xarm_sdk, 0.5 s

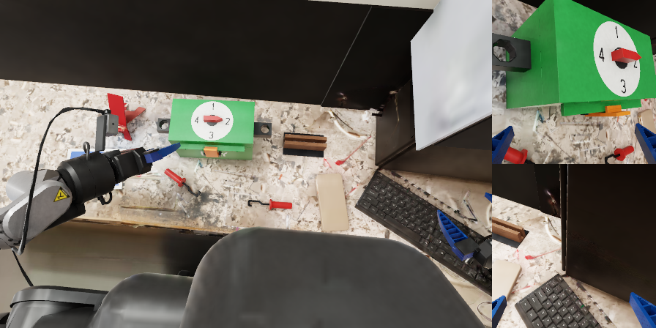R 242 -414 268, 74 32 -59, 41 -91 2, 102. L 340 236 173, 55 -56 -62, -2 -75 66, 102. Camera 125 17 914, 26 2 -97, 8 -100 0
right.set_servo_cartesian([242.1, -414.1, 268.1, 178.0, -53.9, 25.6])
right.set_gripper_position(850)
left.set_servo_cartesian([339.8, 235.9, 173.4, 133.0, -24.9, 22.7])
left.set_gripper_position(850)

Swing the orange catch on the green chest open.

left.set_servo_cartesian([338.9, 225.6, 173.5, 125.2, -18.3, 32.4])
left.set_gripper_position(576)
